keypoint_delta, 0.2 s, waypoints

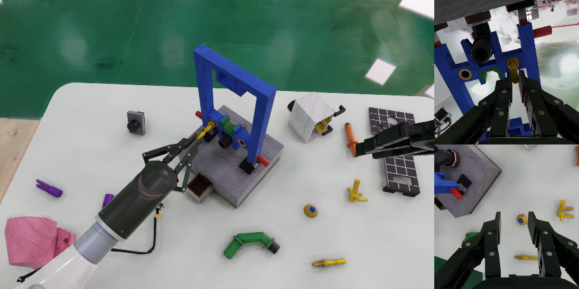R 261 429 221, -36 89 27, 93 38 0, 34. L -60 495 286, 64 -2 77, -75 -22 62, 9. Camera 651, -3 87 49, 100 3 0

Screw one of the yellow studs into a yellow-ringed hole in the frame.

R500500500496498500504502500 L500499500512495492492508508
